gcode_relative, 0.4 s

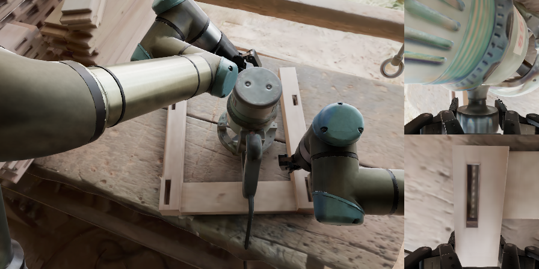R 431 -152 27, 20 1 -98, -13 99 -1, 51. L 612 -8 130, -5 -61 -79, -1 79 -61, 53. Camera 71 -1 768, 50 14 -85, 14 -99 -8

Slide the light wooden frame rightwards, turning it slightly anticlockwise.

T1 G91 G1 X1.8 Y-3.1 Z1.5 A0.0 B0.0 C0.0 S10.6
T2 G91 G1 X1.3 Y-2.7 Z0.9 A-0.6 B-0.1 C-0.3 S13.3
